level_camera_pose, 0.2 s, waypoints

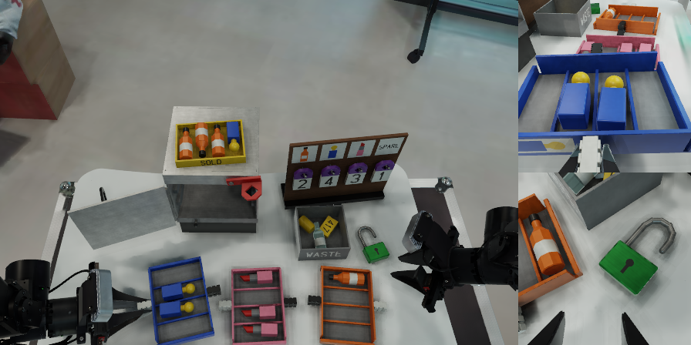R 266 735 309, -64 71 28, 52 12 85, 36. L -184 720 230, 92 32 23, 24 2 -97, 12. Camera 780, 1 82 58, 100 -1 0
R567684327436571528552512585036 L454680308592532523524502403012

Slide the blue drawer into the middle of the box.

R567684320423560522537513592032 L460672312591532526527502404000
